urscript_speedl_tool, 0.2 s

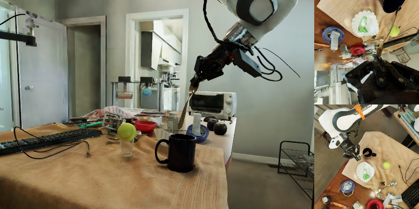R 132 -16 670, -58 68 45, -76 -24 -61, 8. Camera 252, 0 10 99, 100 -4 0

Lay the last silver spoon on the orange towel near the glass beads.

speedl(in_tool([-0.001, 0.003, -0.001, 0.01, 0.00, -0.01]), a=5)
rq_move(255)
